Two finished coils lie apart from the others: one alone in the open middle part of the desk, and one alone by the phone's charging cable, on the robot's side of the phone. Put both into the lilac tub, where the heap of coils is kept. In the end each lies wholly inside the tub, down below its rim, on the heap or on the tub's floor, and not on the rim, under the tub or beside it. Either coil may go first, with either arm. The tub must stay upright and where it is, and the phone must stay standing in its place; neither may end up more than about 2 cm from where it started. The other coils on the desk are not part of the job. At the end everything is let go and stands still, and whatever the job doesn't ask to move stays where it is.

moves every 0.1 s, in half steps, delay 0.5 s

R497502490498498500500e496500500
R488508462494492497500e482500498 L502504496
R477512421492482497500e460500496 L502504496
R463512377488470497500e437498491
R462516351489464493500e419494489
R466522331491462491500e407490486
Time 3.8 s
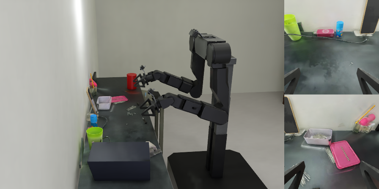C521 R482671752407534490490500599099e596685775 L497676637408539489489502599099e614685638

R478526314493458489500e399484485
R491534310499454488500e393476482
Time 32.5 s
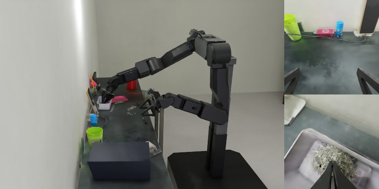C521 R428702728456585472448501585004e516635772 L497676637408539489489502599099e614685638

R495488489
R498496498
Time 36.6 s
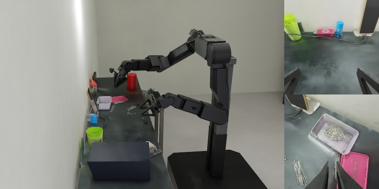C521 R450674739453584471446499584013e532638803 L497676637408539489489502599099e614685638

hold
hold
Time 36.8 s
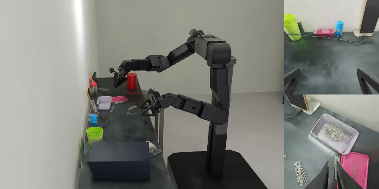C521 R450674739453583471446499584013e532638803 L497676637408539489489502599099e614685638

hold
hold
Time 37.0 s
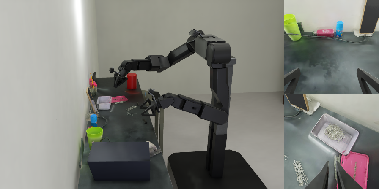C521 R450674739453583471446499584013e532638804 L497676637408539489489502599099e614685638

hold
hold
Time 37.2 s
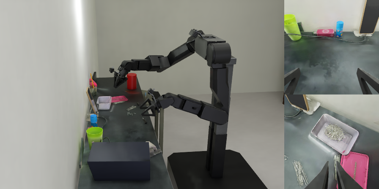C521 R450674739453583471446499584013e532638804 L497676637408539489489502599099e614685638

hold
hold
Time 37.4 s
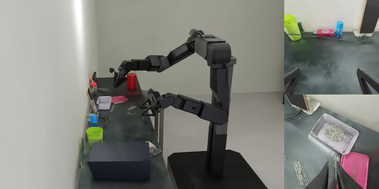C521 R450674739453583471446499584013e532638804 L497676637408539489489502599099e614685638

done
